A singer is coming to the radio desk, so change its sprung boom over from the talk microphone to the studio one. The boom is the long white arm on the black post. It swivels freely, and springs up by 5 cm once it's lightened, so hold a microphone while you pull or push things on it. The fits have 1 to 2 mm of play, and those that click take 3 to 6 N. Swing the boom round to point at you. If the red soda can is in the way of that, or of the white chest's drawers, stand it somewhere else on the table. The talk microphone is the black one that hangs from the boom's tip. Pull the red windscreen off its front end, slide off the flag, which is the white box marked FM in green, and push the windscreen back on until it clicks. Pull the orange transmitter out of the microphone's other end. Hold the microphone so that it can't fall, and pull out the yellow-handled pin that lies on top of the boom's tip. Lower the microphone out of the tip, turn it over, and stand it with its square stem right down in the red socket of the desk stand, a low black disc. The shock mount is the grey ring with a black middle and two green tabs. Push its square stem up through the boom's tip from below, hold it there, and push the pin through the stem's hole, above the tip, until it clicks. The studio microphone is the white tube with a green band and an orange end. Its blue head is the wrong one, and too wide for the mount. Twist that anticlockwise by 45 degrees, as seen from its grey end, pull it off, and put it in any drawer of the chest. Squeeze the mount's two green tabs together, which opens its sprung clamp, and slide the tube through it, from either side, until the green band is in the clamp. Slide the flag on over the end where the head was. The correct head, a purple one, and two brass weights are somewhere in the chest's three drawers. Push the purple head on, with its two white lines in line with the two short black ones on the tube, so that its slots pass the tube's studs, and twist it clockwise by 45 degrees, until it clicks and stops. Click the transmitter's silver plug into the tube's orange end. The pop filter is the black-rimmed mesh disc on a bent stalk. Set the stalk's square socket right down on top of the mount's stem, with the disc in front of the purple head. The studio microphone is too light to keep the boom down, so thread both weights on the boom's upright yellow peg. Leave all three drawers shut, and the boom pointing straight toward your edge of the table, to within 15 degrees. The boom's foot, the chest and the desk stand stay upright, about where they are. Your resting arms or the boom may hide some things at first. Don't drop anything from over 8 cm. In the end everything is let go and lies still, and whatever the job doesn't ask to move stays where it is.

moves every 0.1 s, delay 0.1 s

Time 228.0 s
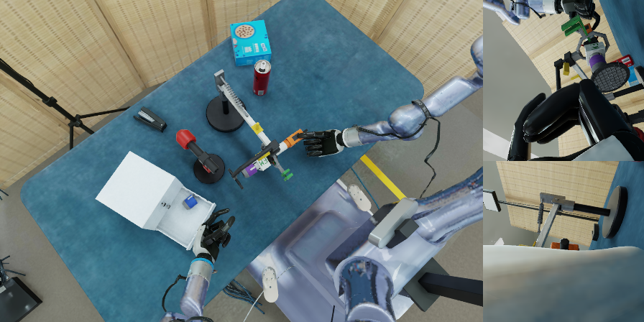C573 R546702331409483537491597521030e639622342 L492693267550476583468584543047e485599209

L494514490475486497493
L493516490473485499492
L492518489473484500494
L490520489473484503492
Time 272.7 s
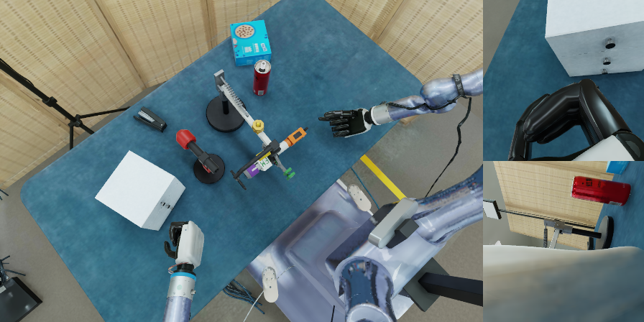C573 R565699340408488536494598518043e652608340 L452695253438577512548526584031e502624166

R468508454496499495500
R458507463497499495500
R451506472497498496500
R460504484498498498500
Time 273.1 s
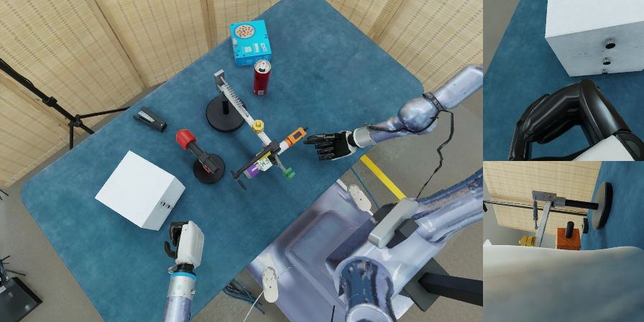C573 R549701325407496536500599512043e634611343 L452695253438577512548526584031e502624166

R473503490
R487502496
R496501498e491496499
Re495496499
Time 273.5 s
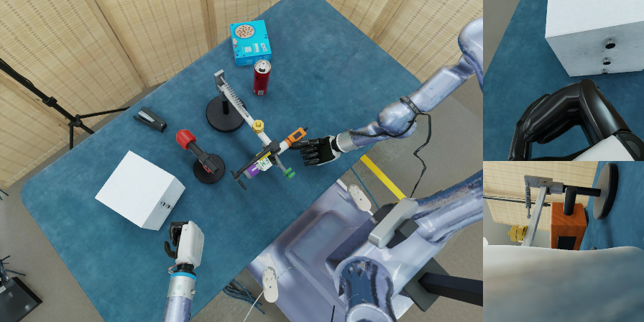C573 R542702323407497536501599511043e623611343 L452695253438577512548526584031e502624166

hold
hold
hold
R495500500
R490500499
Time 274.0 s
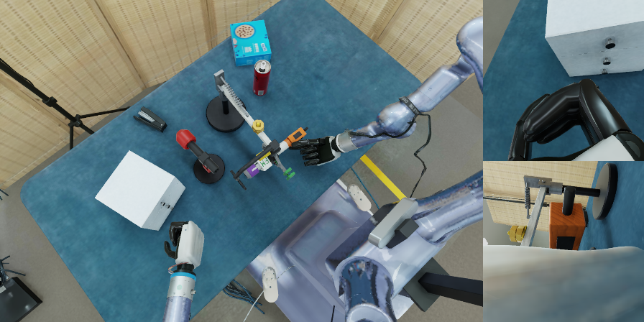C573 R541702323406496535501599512043e620611342 L452695253438577512548526584031e502624166

R484500496
R480501495
R484501496
R490501496
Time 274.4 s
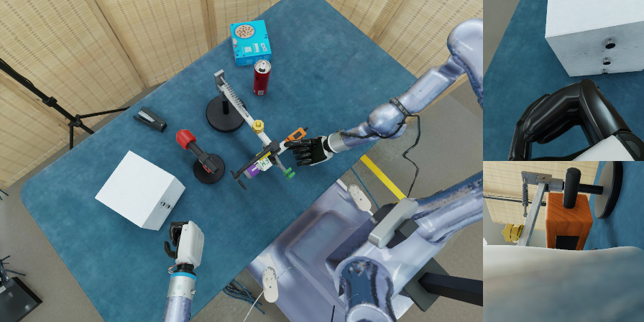C573 R535702322406496535501599512043e615610341 L452695253438577512548526584031e502624166

R495501497499500499460
R498500498499500499460
R500500499500500500482
R500500500500500500482
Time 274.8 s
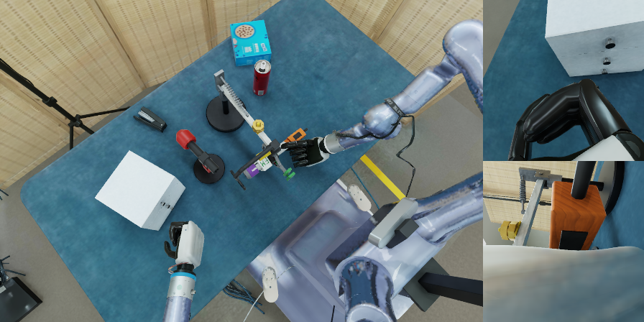C573 R533702322406497535501599511025e613609341 L452695253438577512548526584031e502624166

R500501500500500500482
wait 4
L504503502499499506500
L508505504498499511500
L519509507496498518505
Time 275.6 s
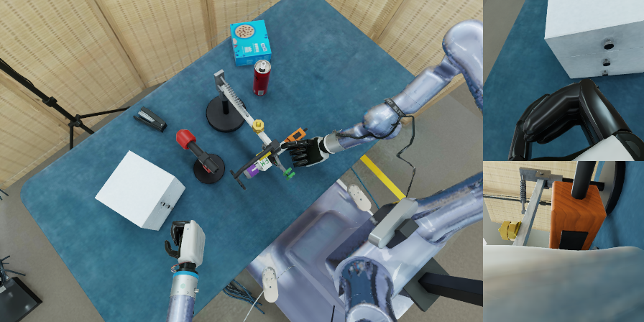C573 R533702322406497535501599511025e613610341 L454695254431572511545531584031e505626164

L526511509495496525505
L537508511494496526505
L540504512493496525500
L543502515491498523506
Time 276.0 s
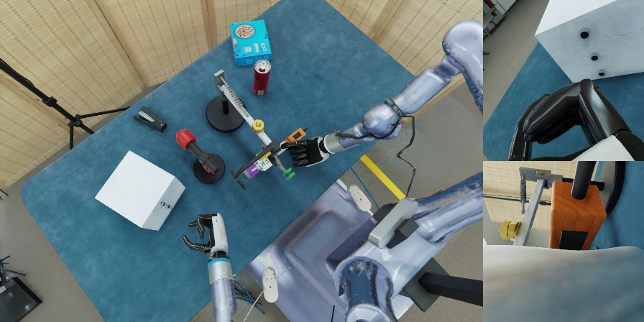C573 R533702322406497535501599511025e613610341 L467698259409541502526553581031e510634162

L544503516488499522506
L541505520483502520509
L538508522479504517508
L530511522476508511509
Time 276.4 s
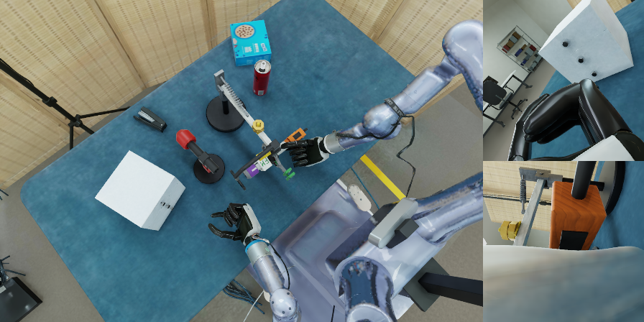C573 R533702322406497535501599511025e613610341 L483700267400510500508576564037e505644176

L526514522475511506508
L527513523476516504509
L533512525477519503507
L539507527480522503506
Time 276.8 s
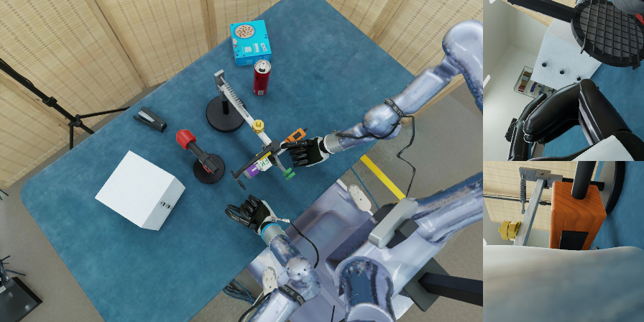C573 R533702322406497535501599511025e613610341 L495706276402506520512594531044e497647201

L544503528482524502505
L538499526484525500500
L530496526486527498500
L514494524488527496500
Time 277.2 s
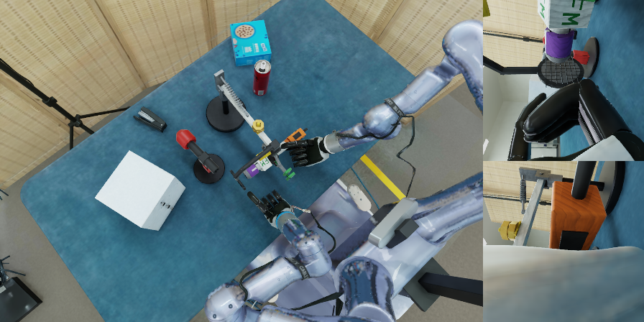C573 R533702322406497535501599511025e613610341 L511707287417514554517599500046e492638219

L504493522489525493500
L495493516492517494500
L494494512496510495500
L496498505498505497500
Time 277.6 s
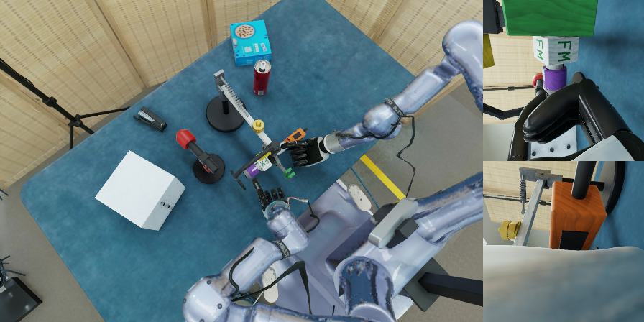C573 R533702322406497535501599511025e613610341 L512705294438528574522596482046e486621223

L497499502
hold
hold
hold
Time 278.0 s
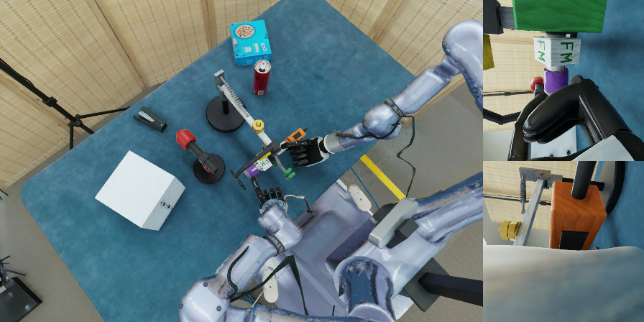C573 R533702322406497535501599511025e613610341 L512704294439529574523595481046e486617224

L498499505499500502500
L496499510498500502500
L494500515498500502500
L493500518
L495500514
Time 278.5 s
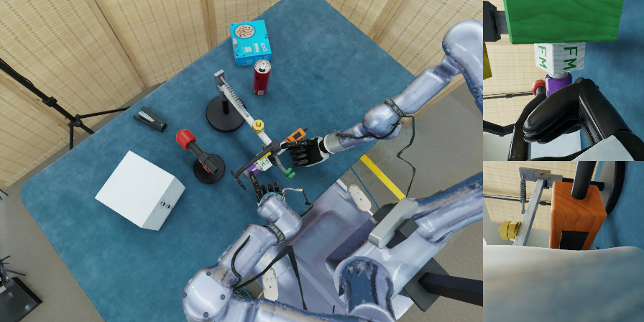C573 R533702322406497535501599511025e613610341 L509704300438529573520596479046e487616227

L497501509
L500501504499500500460
L501500502500500500460
L501500500500500500471
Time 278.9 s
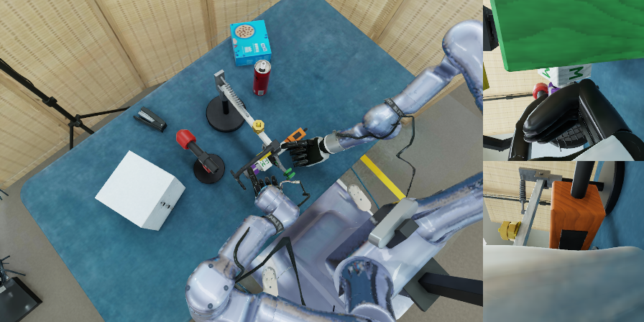C573 R534702322406497535501599512025e613610341 L508704302438529573520596479035e488616230

L501501500500500500471
L501501500500500499471
hold
hold
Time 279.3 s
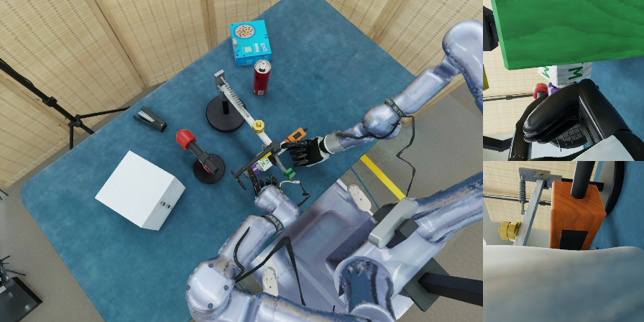C573 R534702322406497535501599512025e613610341 L508704302438529573521596479035e488617230

hold
hold
L500500500503500502490
L500500500505500505490
L501500500508500508490
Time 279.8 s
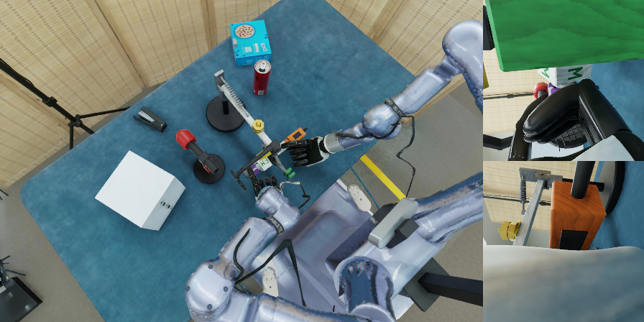C573 R533702322406497535501599512025e613610341 L508704302437525573518597483035e488619229

L500501500511500509490
L501501500512501510490
L501500500512501510490
L501500500510501509490
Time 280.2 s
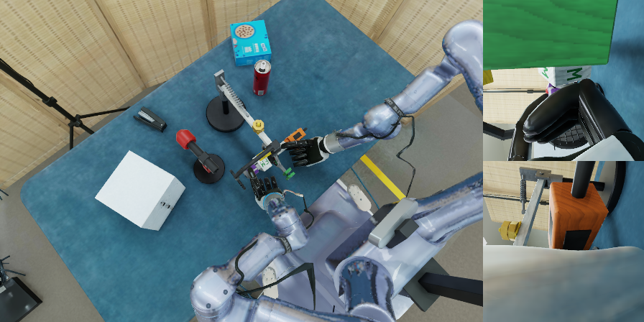C573 R533702322406497535501599512026e613610341 L508704302434504575505600500035e489628226

L501501500507501507490
L501501499504500503490
hold
hold
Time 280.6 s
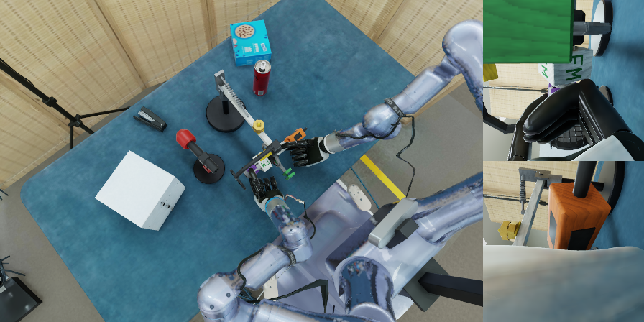C573 R533702322406497535501599512026e613610341 L508704302434495575500600507035e490635223

hold
hold
L501500500500500501524
L501500499500500501524
L501500499499501500519
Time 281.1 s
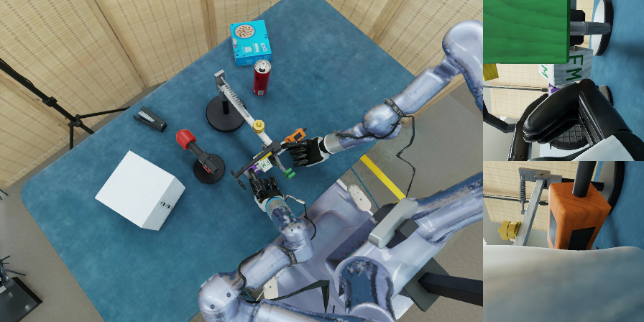C573 R533702322406497535501599511026e613610341 L509704302434494575499600507043e490635223

L500500499499500500506
L500500497
L502501494
L505505482
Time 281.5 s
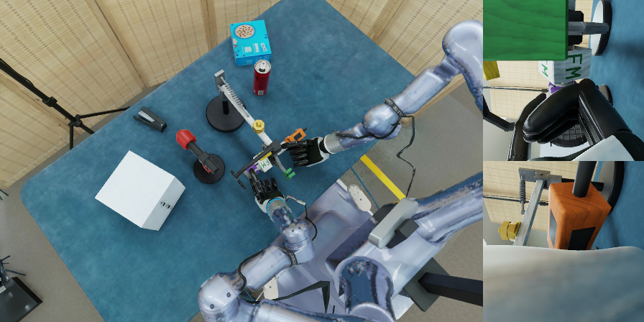C573 R533702322406497535501599511026e613610341 L509705301434495575499600506046e490636221

L507508473
L497508461499501498500
L487506454498502496500
L466500456498500499500
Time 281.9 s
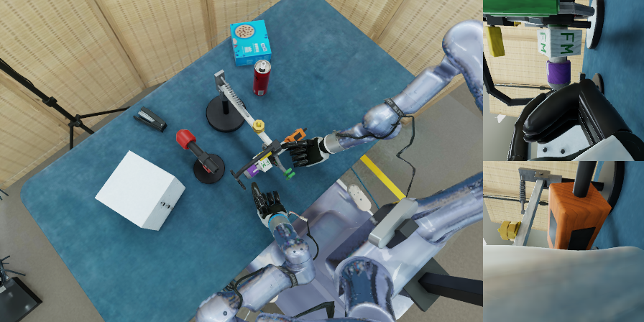C573 R533702322406497535501599511026e613610341 L508707286435498576502600505046e489633210

L454493463
L459491476499499502500
L471494485499498502500
L487496494
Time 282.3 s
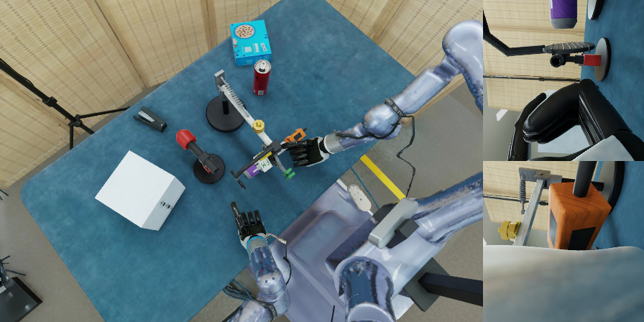C573 R533702322406497535501599511026e613610341 L494705275434498575501600504046e486621196

L494499497
hold
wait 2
R500500500500500500526
R501500500500500500526
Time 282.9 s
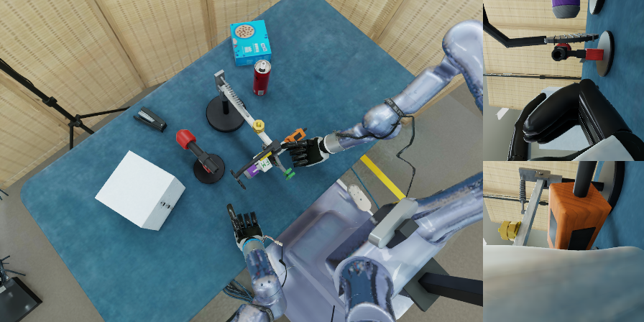C573 R533702322406497535501599511026e613610341 L492705275434498575501600504046e486620195

R501500500500500500516
R501500499500500500506
R504500500
R508501501
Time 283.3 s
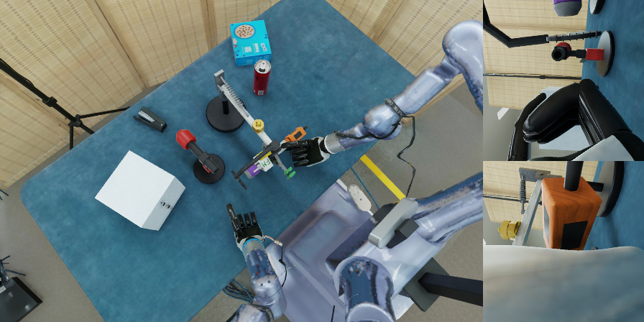C573 R534703322406497535501599512039e615610341 L492705275434498575501600504046e486620195

R517502504
R526503506
R531501508
R533498511
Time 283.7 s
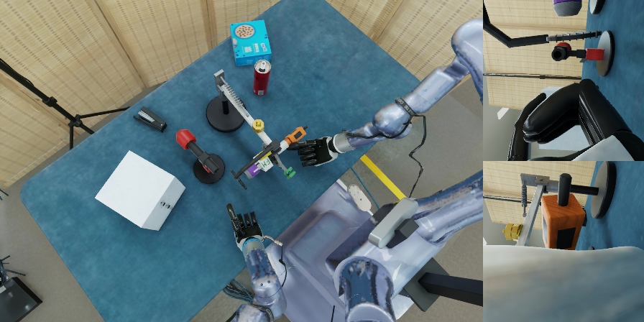C573 R544704323406497535501599512039e623611343 L492705275434497575501600504046e486620195

R532494513
R532492514
R524493511
R517495508
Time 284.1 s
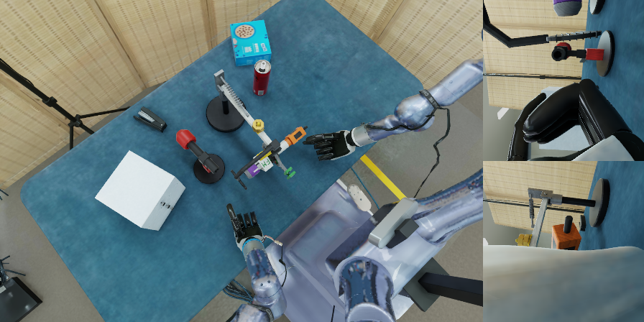C573 R556701328406497535501599512039e635608343 L492705275434497575501600504046e486620195

R508497502
R502499500
hold
hold
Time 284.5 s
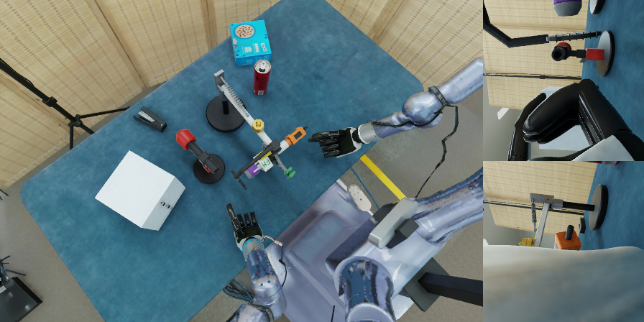C573 R558701329406497535501599512039e638606343 L492705275434497575501600504046e486620195

hold
hold
hold
hold
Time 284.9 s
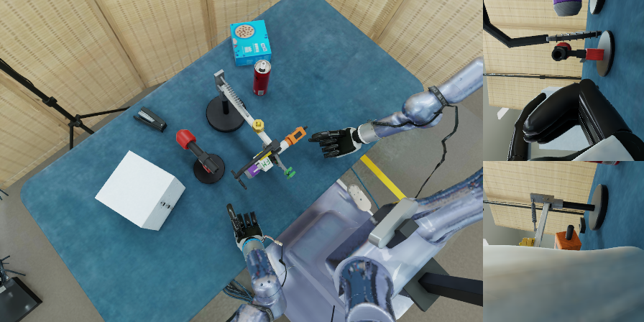C573 R558701329406497535501599512039e638606343 L492705275434497575501600504046e486620195

hold
hold
hold
hold
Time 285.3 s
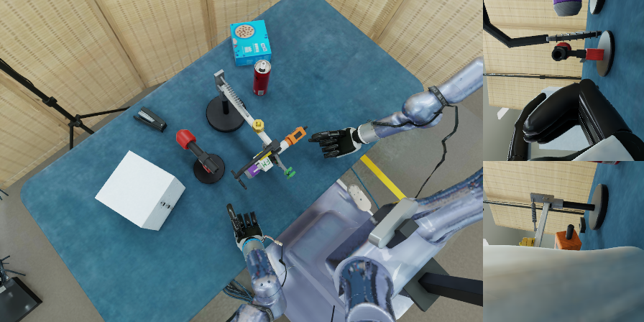C573 R558701329406497535501599512039e638606343 L492705275434497575501600504046e486620195

hold
hold
hold
hold
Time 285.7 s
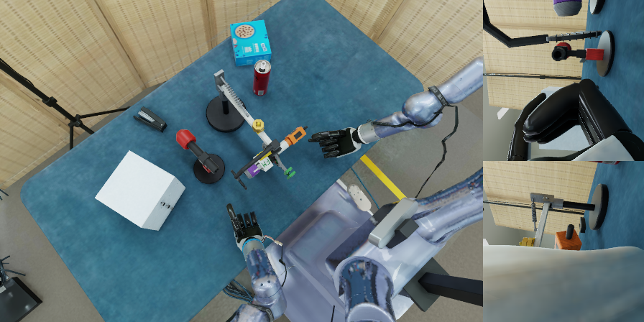C573 R558701329406497535501599512039e638606343 L492705275434497575501600504046e486620195

done
